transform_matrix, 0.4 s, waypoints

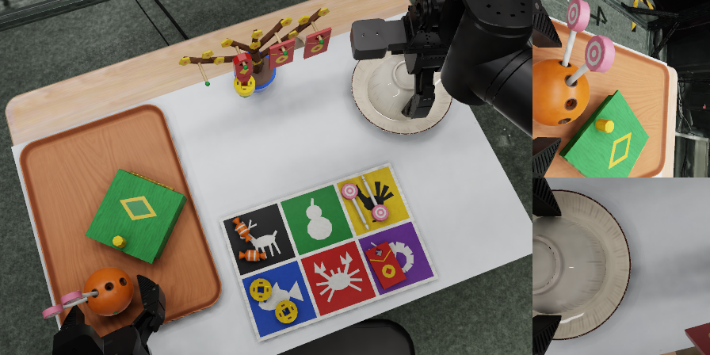R 547 -205 31, 0 0 -100, 100 8 0, 108. L 197 287 32, 67 31 -67, 42 -91 0, 100. Camera 150 39 877, 26 0 -96, -1 -100 0
right matrix: -0.081 0.997 0.001 0.547 0.997 0.081 0.004 -0.205 0.003 0.001 -1.000 0.031; gripper: 0.108
left matrix: 0.607 0.422 0.673 0.197 0.284 -0.906 0.312 0.287 0.742 0.002 -0.671 0.032; gripper: 0.100

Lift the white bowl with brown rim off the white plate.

right matrix: -0.081 0.997 0.001 0.546 0.997 0.081 0.004 -0.205 0.003 0.001 -1.000 0.029; gripper: 0.067
left matrix: 0.607 0.423 0.673 0.197 0.285 -0.906 0.312 0.287 0.742 0.003 -0.671 0.032; gripper: 0.036
